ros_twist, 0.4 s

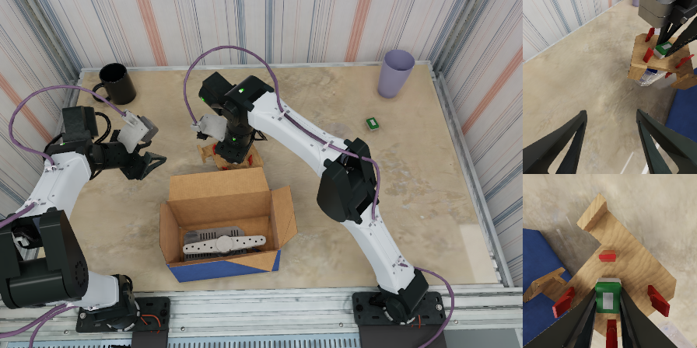R 343 62 130, 9 19 -98, 92 -40 1, 26. L 343 245 156, 49 -59 -65, -77 -64 0, 60. Camera -169 -2 936, 50 0 -87, -2 -100 -1

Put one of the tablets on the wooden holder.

right_twist: {linear: {x: -0.007, y: -0.008, z: -0.007}, angular: {x: -0.03, y: 0.03, z: 0.01}}
right_gripper: {position: 0.015}
left_twist: {linear: {x: 0.000, y: 0.000, z: 0.000}, angular: {x: 0.00, y: 0.00, z: 0.00}}
left_gripper: {position: 0.060}
